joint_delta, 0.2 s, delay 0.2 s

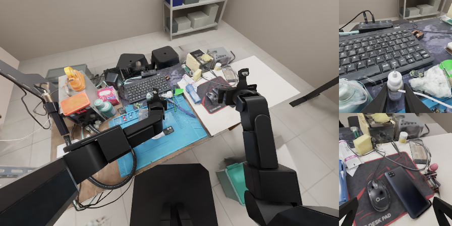R joints -1 10 -2 -110 -2 2 54, 555 -270 158, 84 -9 -54, 0 -99 16, 99. L joints 27 -14 -67 76 51 56 3, 621 78 33, 94 2 -35, 2 -100 -1, 20. Torso joints 60. Base. Camera 217 23 565, 48 -2 -87, -3 -100 0

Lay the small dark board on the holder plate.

L500500500502500507495514 B500500500
